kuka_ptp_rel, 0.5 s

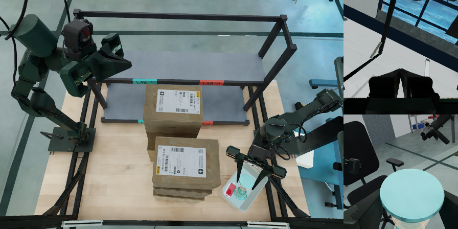R joints 30 57 47 1 -34 8, -243 -211 336, -88 46 -14, 48 85 -23, 45. L joints -1 82 131 -35 12 -24, -51 132 675, -25 -94 23, 88 -32 -34, 0. Camera -331 45 1028, 43 -2 -90, 0 -100 3

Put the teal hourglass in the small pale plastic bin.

R: PTP_REL {A1 7.50, A2 -8.05, A3 -18.65, A4 -0.51, A5 2.57, A6 -14.56}
R: GRIP(21.3)
